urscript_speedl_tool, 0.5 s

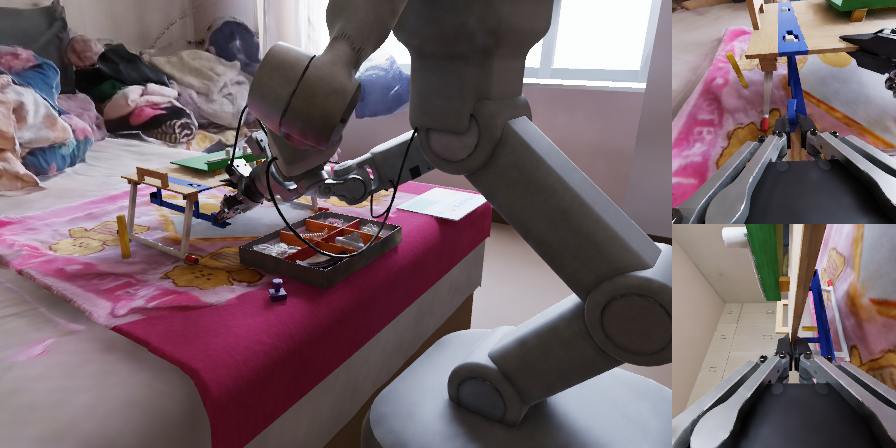R -259 316 1187, -99 -1 -11, -1 100 0, 5. L -254 376 1097, -63 60 49, 62 0 79, 9. Camera 466, 0 33 94, 100 0 0

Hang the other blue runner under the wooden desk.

speedl(in_tool([-0.001, 0.000, 0.000, 0.00, 0.00, 0.00]), a=5) # right
rq_move(255) # right
speedl(in_tool([0.008, 0.003, -0.006, 0.04, 0.07, -0.02]), a=5) # left
rq_move(255) # left
